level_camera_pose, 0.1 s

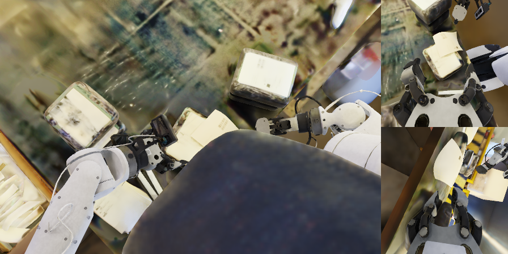R 206 916 212, -93 36 -6, -34 -92 -22, 30. L -37 814 148, 71 58 39, 48 0 -88, 100. Camera 979, 0 97 23, 100 0 0
R552729303407536494466408478030 L491704287571558539548500412100

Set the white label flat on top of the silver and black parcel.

R550730303407535493468408477030 L491704287571558539548499412100
